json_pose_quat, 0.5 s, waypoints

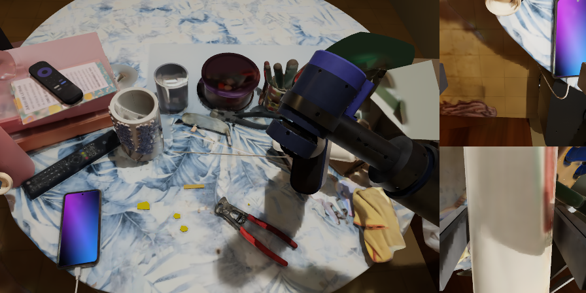R 510 -132 119, 41 -53 -74, 81 -16 56, 52. L 413 479 197, 1 2 -100, 1 -100 -2, 90. Camera 212 146 618, 51 -11 -85, -8 -99 8
{"right": {"position": [0.510, -0.132, 0.119], "rotation": [0.359, 0.760, 0.541, 0.015], "gripper": 0.052}, "left": {"position": [0.413, 0.479, 0.197], "rotation": [0.008, -1.000, -0.004, -0.003], "gripper": 0.090}}

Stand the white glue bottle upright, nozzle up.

{"right": {"position": [0.512, -0.128, 0.149], "rotation": [0.506, 0.511, 0.690, -0.079], "gripper": 0.041}}
